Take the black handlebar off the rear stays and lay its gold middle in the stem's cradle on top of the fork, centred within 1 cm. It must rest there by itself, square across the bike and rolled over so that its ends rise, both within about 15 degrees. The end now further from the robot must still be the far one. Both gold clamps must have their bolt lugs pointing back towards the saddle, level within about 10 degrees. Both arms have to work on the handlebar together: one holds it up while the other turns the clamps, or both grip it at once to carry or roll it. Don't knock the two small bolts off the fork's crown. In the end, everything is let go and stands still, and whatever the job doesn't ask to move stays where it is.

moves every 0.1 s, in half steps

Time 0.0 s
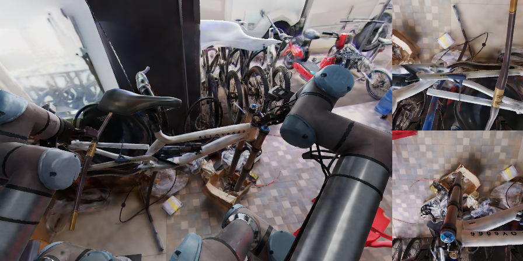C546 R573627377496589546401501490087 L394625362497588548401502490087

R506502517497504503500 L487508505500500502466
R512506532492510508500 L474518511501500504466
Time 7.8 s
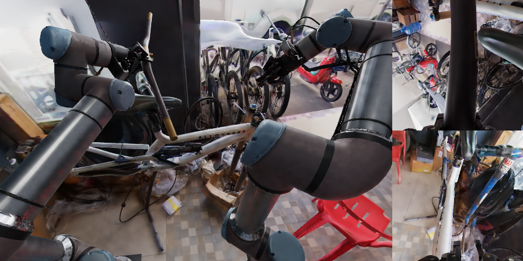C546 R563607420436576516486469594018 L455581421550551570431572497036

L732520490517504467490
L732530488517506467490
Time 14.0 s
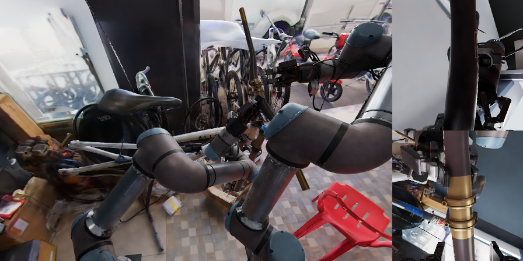C546 R567599418403519515476410464055 L563609398561427531560568541036

R495516497525474494500 L511512493506508482490
R497510497516484496500 L507508496503504489490
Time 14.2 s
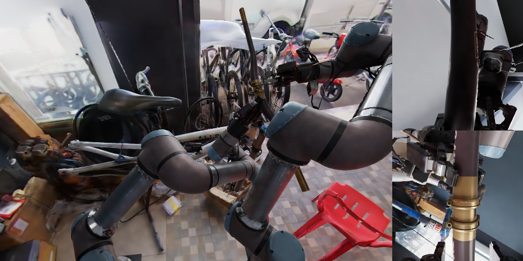C546 R567600418403520511477412457055 L563610398559425529564565541036

R498506499508492498500 L506506499502502493490
L504504501
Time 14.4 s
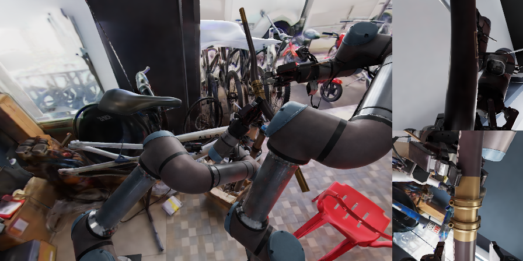C546 R567601418402520509478414454055 L564610398557423528565563541036

L504504501
L502502501
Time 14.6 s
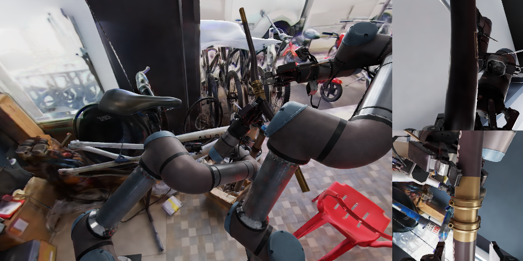C546 R566601418402520509478414454055 L564610398557422527566563541036

hold
hold
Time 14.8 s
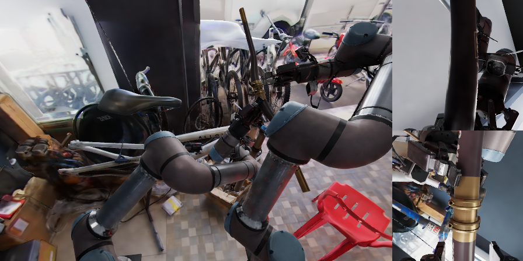C546 R566601418402520508478414454055 L564610398557422527566563541036

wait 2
R486504501
R470510503497500497500
R453514503
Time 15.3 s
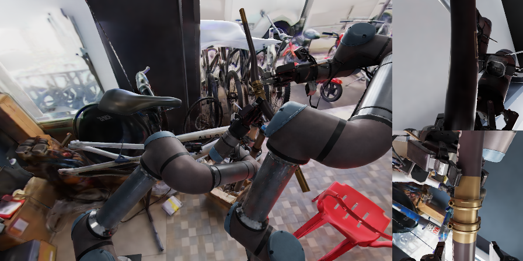C546 R566602418402520508478414454055 L564610398557423527566563541036

R439516503
R439514503
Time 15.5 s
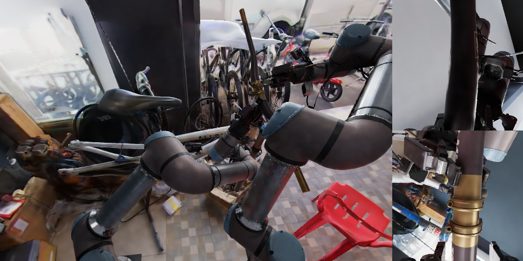C546 R563603418403521508478414454055 L564611398557423528566563541036

R443512504
R459508502500502498460 L500496498
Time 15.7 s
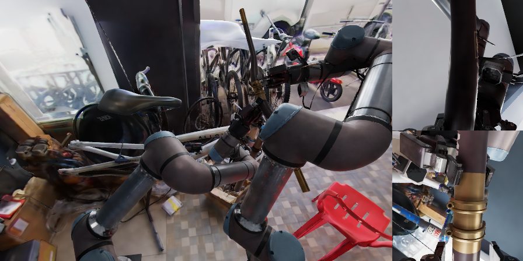C546 R558604419403522508477414455055 L564610398557423528566563541036

R473504500500502498460
R484502500500502498460
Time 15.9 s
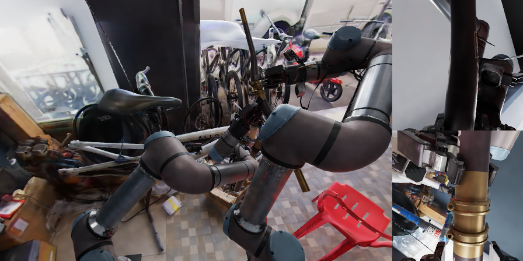C546 R557604419403522508477414455049 L564610398557423528566563541036

R492500500
R496500499500500500460
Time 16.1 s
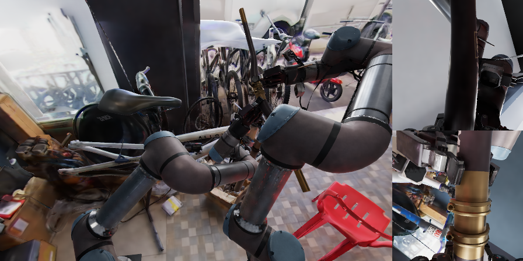C546 R556604419403522508476414455036 L564610398557423528566563541036

R496498499500500500464
R498498499500500500464
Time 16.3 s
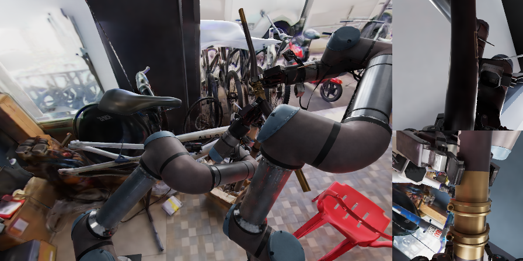C546 R556604419403522508476414455036 L564610398557423528566563541036

R498498499500500500464
hold
R505506505499500496490 L505506505498502499490
R511514510497502495490 L511510510497502495490
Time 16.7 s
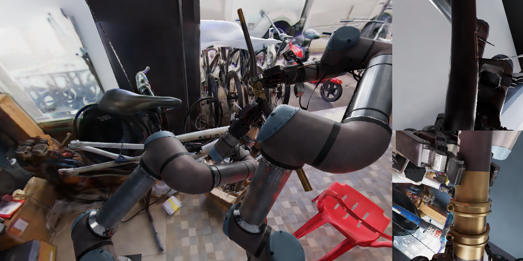C546 R556604419403523508476414455036 L564610398557422527566563541036

R521526518493504489490 L519520518493504489490
R531536525492504485490 L527530524490506486490
